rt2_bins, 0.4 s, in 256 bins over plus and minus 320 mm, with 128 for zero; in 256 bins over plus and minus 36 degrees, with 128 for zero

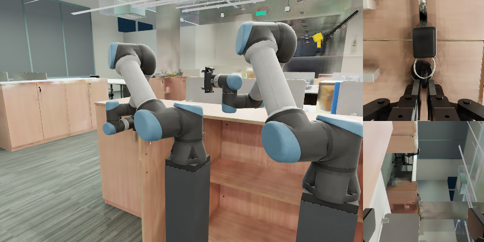R 478 430 603, 49 87 0, 0 0 100, 85. L 391 842 328, 100 0 0, 0 0 100, 6. Camera -803 -215 678, 83 51 -22, 53 -85 0

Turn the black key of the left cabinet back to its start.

0 128 128 128 128 128 128 1 128 128 129 84 128 129 255
